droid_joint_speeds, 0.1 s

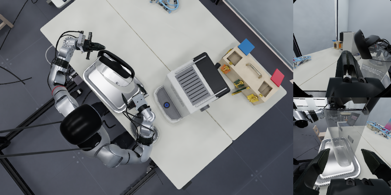R joints -34 -31 18 -22 31 41 46, 257 33 142, 15 97 -20, 99 -16 -2, 81. L joints -13 56 23 19 -59 8 -76, 292 253 219, 60 -78 20, -79 -61 1, 0. Camera 163 -183 1356, 10 11 -99, 74 -67 0

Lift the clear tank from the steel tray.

[-0.10, 0.06, 0.06, 0.01, 0.00, 0.14, -0.07, 0.00, -0.03, -0.01, -0.04, -0.09, -0.01, 0.05, 0.10, 1.00]
